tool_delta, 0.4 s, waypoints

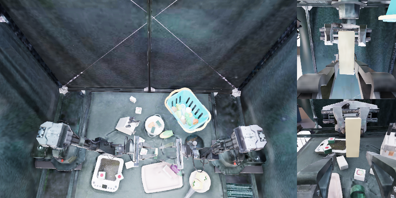R 66 1100 205, -100 0 0, 0 -1 100, 52. L 28 1062 209, 100 0 -1, 1 1 100, 26. Camera 1269, 0 90 43, 100 0 0

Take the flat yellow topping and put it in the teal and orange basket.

R499505521499500501500 L500500500500500500488
